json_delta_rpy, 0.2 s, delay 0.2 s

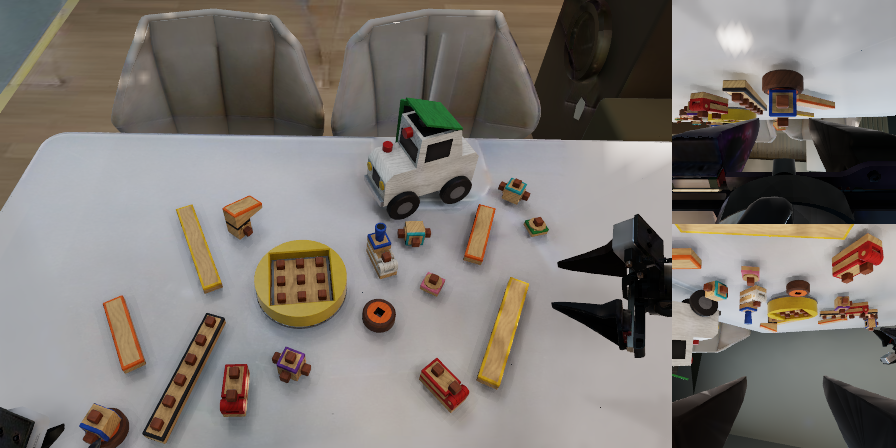R 313 -294 177, 43 80 -43, -88 48 1, 62. L 231 322 63, 77 -36 -52, 43 90 0, 50. Camera 5 27 702, 64 -7 -76, -11 -99 0

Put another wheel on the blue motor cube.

{"right": {"grip": 0.75}, "left": {"position": {"x": 8.7, "y": -25.5, "z": 8.5}, "rotation": {"roll": 1.6, "pitch": 0.6, "yaw": -4.8}, "grip": 0.62}}
